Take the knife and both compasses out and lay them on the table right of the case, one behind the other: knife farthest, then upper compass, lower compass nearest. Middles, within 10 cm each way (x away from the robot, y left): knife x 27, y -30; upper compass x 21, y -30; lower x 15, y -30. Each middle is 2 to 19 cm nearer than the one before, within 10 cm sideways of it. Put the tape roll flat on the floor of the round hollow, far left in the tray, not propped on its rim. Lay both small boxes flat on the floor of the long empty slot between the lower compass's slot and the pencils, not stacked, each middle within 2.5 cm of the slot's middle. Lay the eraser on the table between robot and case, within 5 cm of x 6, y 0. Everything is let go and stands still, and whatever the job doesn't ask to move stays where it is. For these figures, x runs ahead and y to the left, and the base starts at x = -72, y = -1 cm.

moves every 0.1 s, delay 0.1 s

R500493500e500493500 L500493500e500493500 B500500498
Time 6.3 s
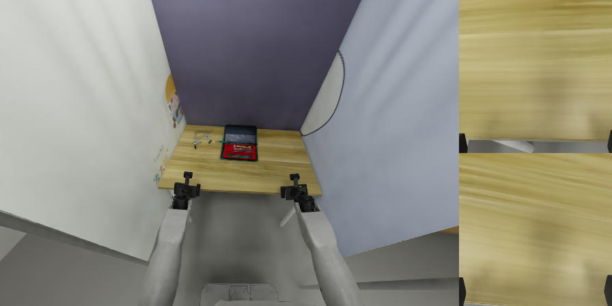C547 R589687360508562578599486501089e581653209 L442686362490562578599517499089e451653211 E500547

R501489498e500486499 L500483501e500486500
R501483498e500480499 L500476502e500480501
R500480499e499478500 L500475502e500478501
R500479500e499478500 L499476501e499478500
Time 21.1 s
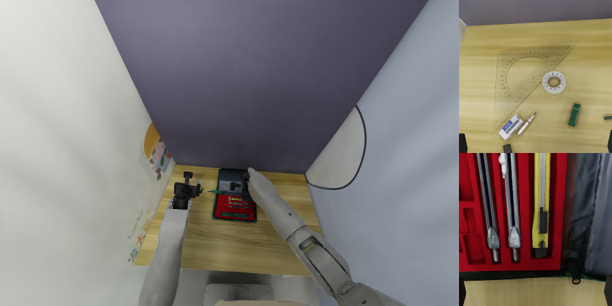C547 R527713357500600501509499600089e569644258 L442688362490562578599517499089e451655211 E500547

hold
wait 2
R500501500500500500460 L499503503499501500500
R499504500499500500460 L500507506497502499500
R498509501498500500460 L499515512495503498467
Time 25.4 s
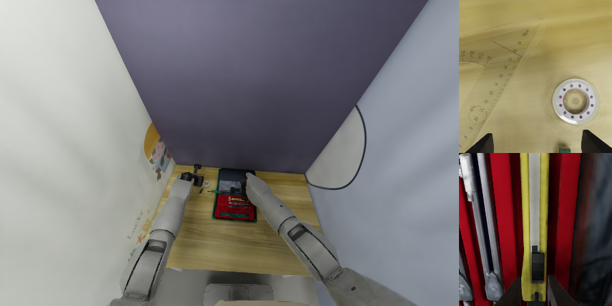C547 R527732360501600496510504599017e562639267 L450720388514585551596501473055e445644256 E500547

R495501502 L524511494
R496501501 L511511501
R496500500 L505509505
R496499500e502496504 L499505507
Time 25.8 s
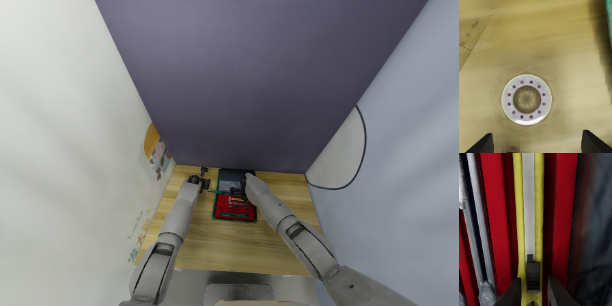C547 R527733360501600496510504599017e561638268 L458725387515585550596499473055e450645256 E500547

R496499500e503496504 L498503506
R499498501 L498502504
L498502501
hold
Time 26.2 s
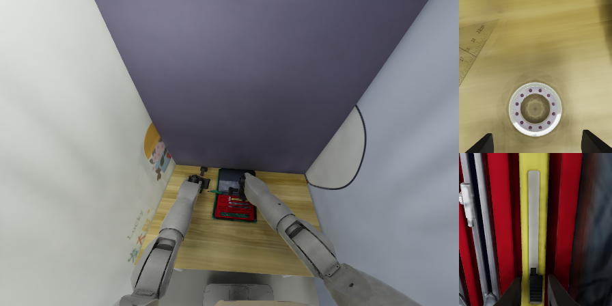C547 R525733360499600496509504600017e561638268 L457726389514585551596499473055e450644258 E500547

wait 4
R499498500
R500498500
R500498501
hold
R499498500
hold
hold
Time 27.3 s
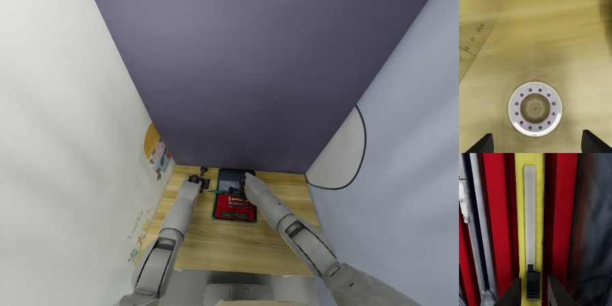C547 R525733360499600496509504600017e561638269 L457726388514585551596500473055e451644259 E500547

R500500499499499500489 L500503502
R500499499499500500489 L500507504
R500498501500500500495 L501512507
R499498501 L503513510
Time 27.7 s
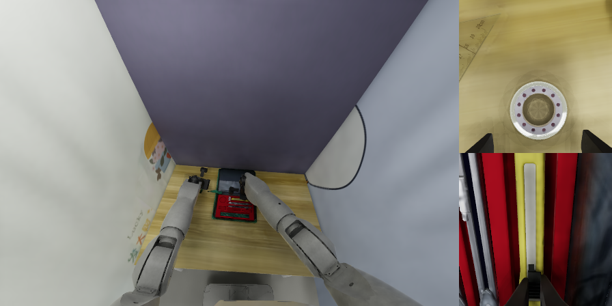C547 R525733360499600496509504599008e561638269 L456730389514585551596500474055e452642261 E500547

L504512509
L504508508
L503505506
L502504505
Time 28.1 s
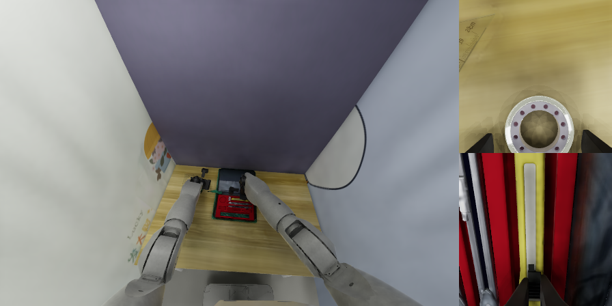C547 R525733360499600496509504599008e561638269 L457735392514585551596499474055e454639267 E500547

L501502503
L501500502
hold
Re504498502 L501498501
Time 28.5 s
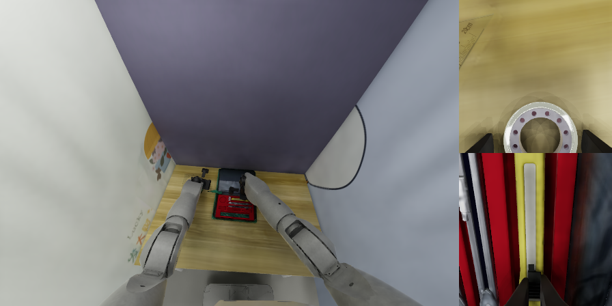C547 R525733360499600496509504599008e561638269 L457736393514585551596499474055e455638269 E500547

Re504498502 L501498501
R502498501
hold
hold
